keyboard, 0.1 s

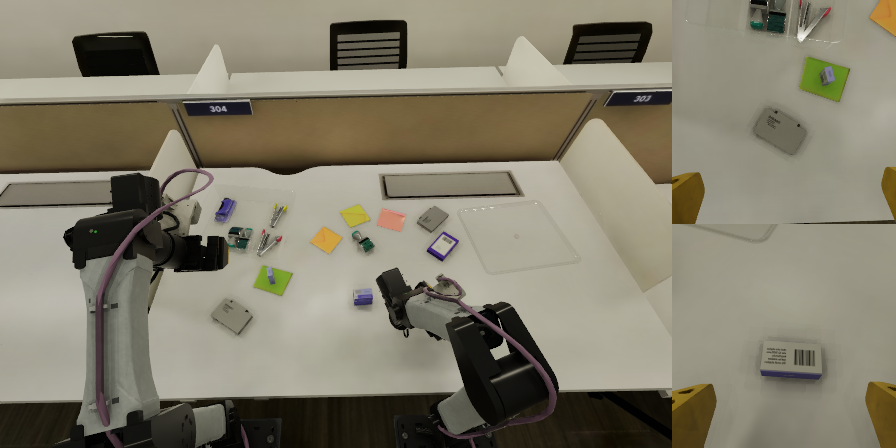R 262 792 357, 73 57 37, 49 -5 -87, 80. L -286 544 354, 2 89 45, 100 -3 2, 91. Camera 858, -1 78 62, 100 2 0

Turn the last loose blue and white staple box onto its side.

R> f5
